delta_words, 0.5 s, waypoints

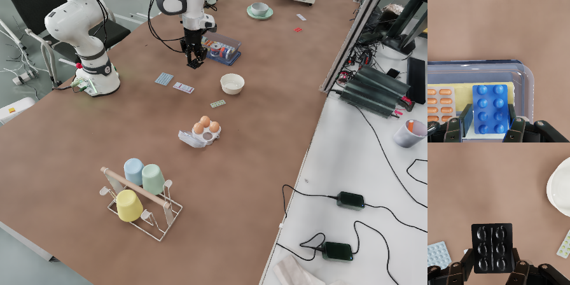R -63 718 985, 1 100 -3, 80 -3 -60, 54. L -64 787 1324, -1 100 0, -87 -1 50, 50. Camera 848, 3 81 59, 100 -4 0

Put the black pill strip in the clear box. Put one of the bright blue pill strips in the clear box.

R right 24 down 4 away 73 tipaway 2 ccw 4 tipleft 1 close 40 L right 13 up 43 away 7 ccw 1 open 14
